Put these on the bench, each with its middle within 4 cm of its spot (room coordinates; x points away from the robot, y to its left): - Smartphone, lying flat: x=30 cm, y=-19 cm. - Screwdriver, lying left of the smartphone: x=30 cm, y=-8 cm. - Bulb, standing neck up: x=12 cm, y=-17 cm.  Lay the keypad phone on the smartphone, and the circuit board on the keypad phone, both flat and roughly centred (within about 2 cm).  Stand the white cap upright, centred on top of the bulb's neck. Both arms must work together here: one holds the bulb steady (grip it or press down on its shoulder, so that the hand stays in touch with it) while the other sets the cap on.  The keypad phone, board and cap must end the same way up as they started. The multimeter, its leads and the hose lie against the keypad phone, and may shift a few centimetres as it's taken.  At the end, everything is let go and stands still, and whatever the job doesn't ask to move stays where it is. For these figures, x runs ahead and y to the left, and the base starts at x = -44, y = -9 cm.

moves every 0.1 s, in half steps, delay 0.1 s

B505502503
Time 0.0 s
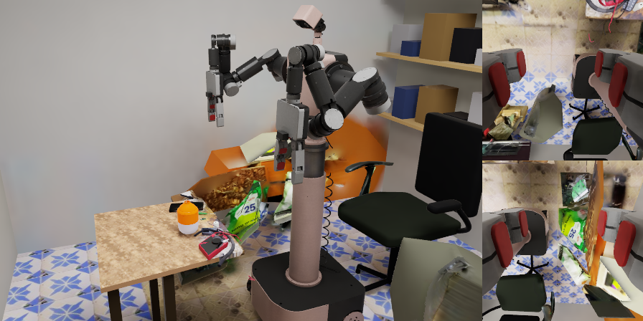C520 R467645794501600499462501592105e479592824 L542642600497600501462498592105e573589588 E500554

R504502500 L499504504 B509503504
R504502500 L500504504 B514505505
B517506506
B518507506
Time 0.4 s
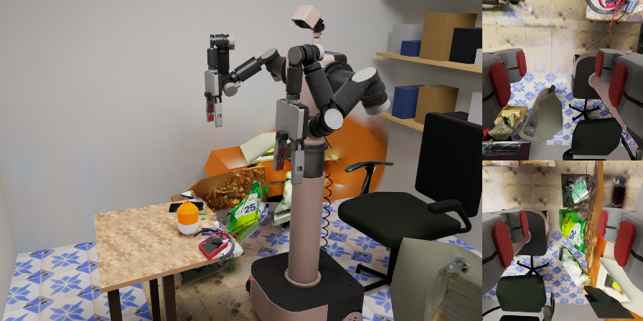C520 R465645792501600499461501592106e477592822 L541641599497600501461498592106e572589587 E500554

B518507506
B518507507
B517508507
B517508506
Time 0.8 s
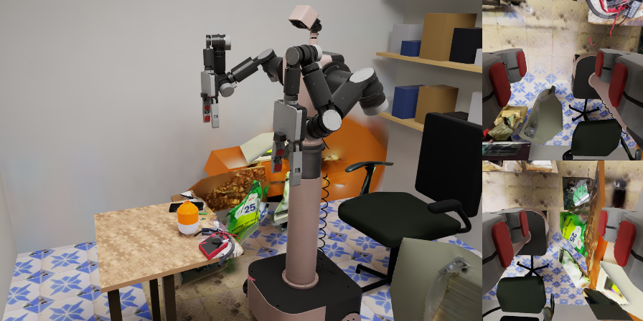C520 R460645788501600499460501592106e473592818 L539641595497600501460498592106e570589584 E500554

B517508507
B518507506
B518507506
B518507506
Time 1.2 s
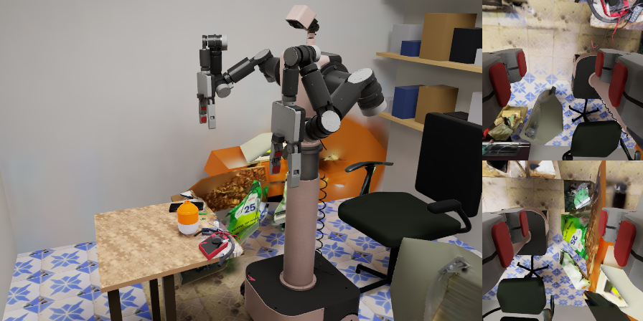C520 R456645783501600499459501591106e468592813 L537642591497600501459498591106e568589580 E500554

B518507506
B518507507
B518507507
B517508506
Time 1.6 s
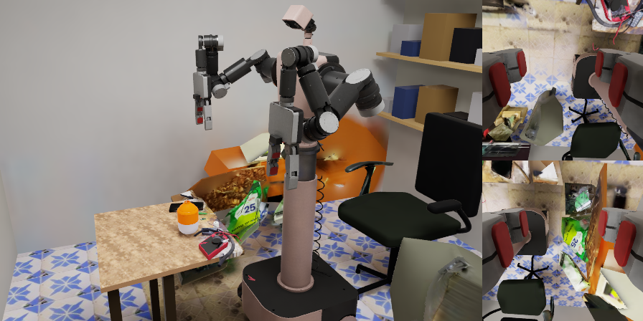C520 R452645778501600499458501591106e463592808 L535642588497600501458498591106e566589577 E500554

B517508507
B517508506
B518507506
B518507506
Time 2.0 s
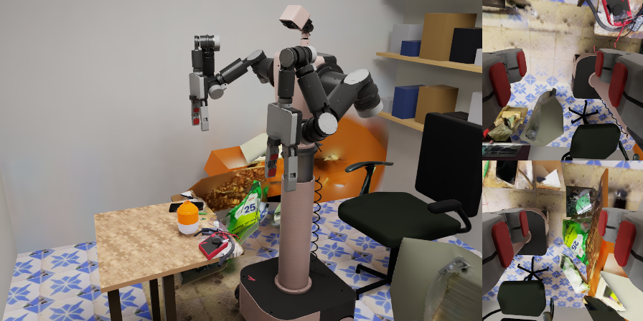C520 R448645773501600499457501590106e459592804 L533642584497600501457498590106e565589573 E500554

B518507506
B518507507
B518507507
B517507507
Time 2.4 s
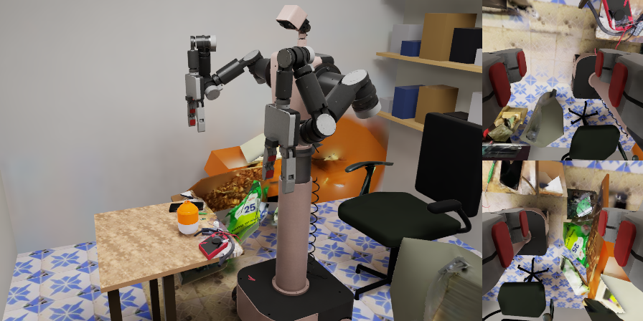C520 R443645769501600499456501590106e454592799 L531642580497600501456498590106e563589570 E500554

B517507507
B517508506
B518508506
B518508506
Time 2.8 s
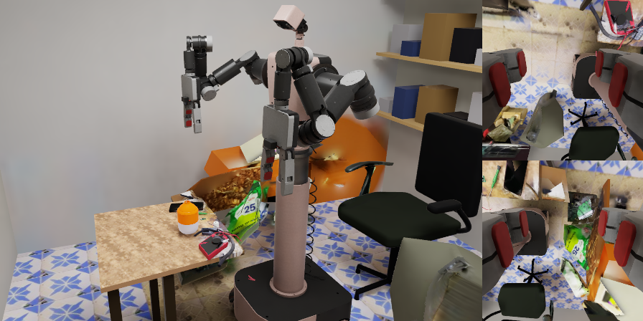C520 R439645764501600499455501589106e450592794 L529642576497600501455498589106e561589567 E500554

B518507506
B518507507
B518507506
B518507506
